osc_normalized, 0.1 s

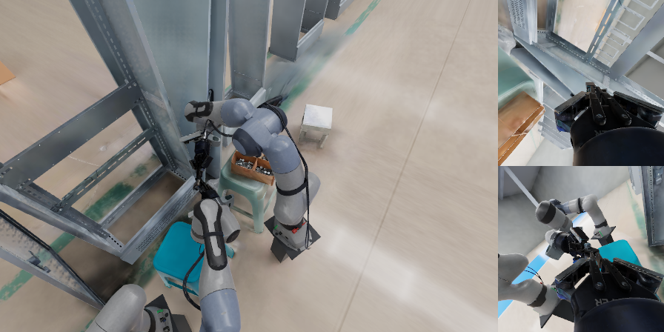R 373 -116 252, -79 59 -18, 58 62 -53, 11. L 353 -101 249, 98 -6 -20, 20 50 84, 11. Camera -227 20 1208, 44 -31 -84, -58 -82 0

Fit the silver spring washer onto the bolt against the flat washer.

[0.000, 0.002, 0.007, 0.000, 0.000, 0.000, 0.00, 0.006, 0.002, 0.003, -0.010, 0.000, 0.004, 0.99]
